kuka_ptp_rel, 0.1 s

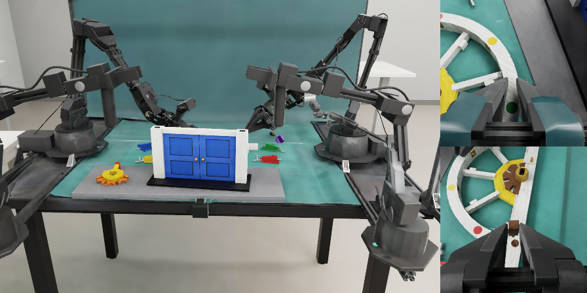R joints -21 -11 65 -65 -32 40, 28 -134 70, -19 80 -57, 97 23 0, 10. L joints -11 14 43 11 -22 -7, -101 16 32, -22 -79 -58, -96 27 0, 7. Camera -1175 -92 477, 93 4 -36, 5 -100 0

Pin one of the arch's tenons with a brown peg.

R: PTP_REL {A1 -0.09, A2 0.39, A3 0.29, A4 0.93, A5 -0.34, A6 -1.20}
R: GRIP(0.0)
L: GRIP(7.0)
